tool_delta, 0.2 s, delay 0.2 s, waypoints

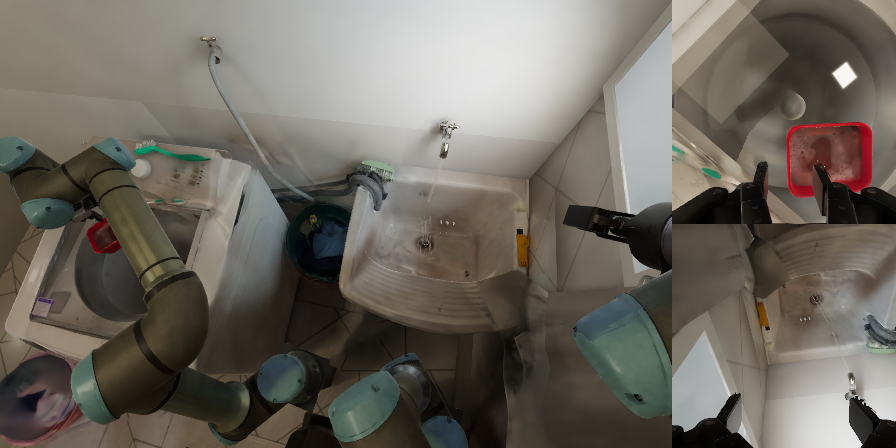R 338 488 186, 13 89 44, -94 -3 33, 87. L -731 822 406, -9 100 3, -83 -6 -55, 39. Camera 1525, -9 92 39, 100 10 0

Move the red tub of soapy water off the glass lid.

R500500500 L493509501499501499501
